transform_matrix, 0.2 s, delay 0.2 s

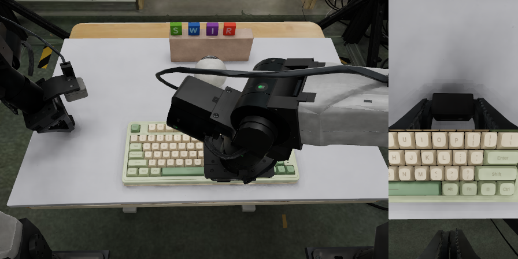R 157 -38 101, 21 0 -98, 0 -100 0, 0. L 309 316 31, 11 -28 -95, -88 -48 4, 29. Camera -47 36 550, 54 -2 -84, -2 -100 1
right matrix: 0.978 0.000 0.208 0.157 0.001 -1.000 -0.003 -0.038 0.208 0.003 -0.978 0.101; gripper: 0.000
left matrix: 0.468 -0.877 0.110 0.309 -0.830 -0.479 -0.284 0.316 0.302 0.042 -0.952 0.031; gripper: 0.029

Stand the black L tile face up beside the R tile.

right matrix: 0.978 0.001 0.206 0.157 0.001 -1.000 -0.003 -0.038 0.206 0.003 -0.978 0.101
left matrix: 0.525 -0.848 -0.072 0.303 -0.842 -0.530 0.102 0.325 -0.125 0.007 -0.992 0.037; gripper: 0.019
